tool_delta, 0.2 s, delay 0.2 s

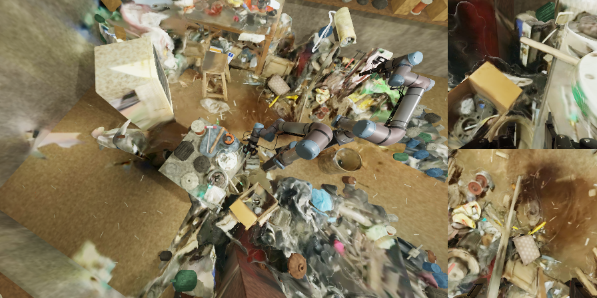R 1118 1023 932, -14 88 45, -95 1 -31, 88. L 219 1386 334, -24 67 -70, -95 -3 30, 35. Camera 1449, 0 96 28, 100 0 0

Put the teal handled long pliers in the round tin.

L464523511489515515499
